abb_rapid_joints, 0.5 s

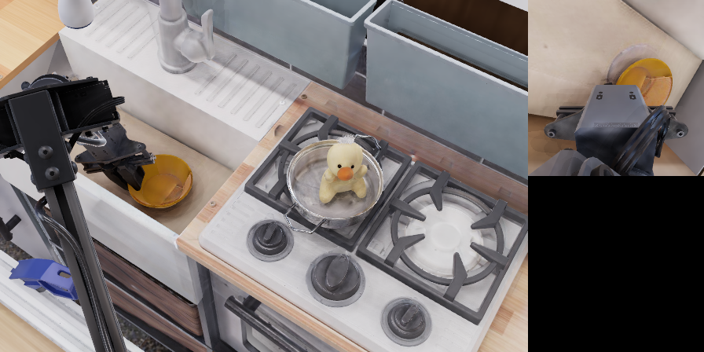R joints 55 53 -11 -23 62 42, 254 290 -79, 17 -34 -92, 44 -81 38, 7. Camera -24 -111 602, 46 33 -83, 58 -81 0
MoveAbsJ [55.3,52.5,-11.4,-23.3,61.5,41.5], vmax, fine, tool0;
g_MoveTo 6.5;

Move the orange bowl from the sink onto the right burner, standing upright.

MoveAbsJ [54.7,37.5,-4.9,-21.5,69.0,37.3], vmax, fine, tool0;
g_MoveTo 0.0;
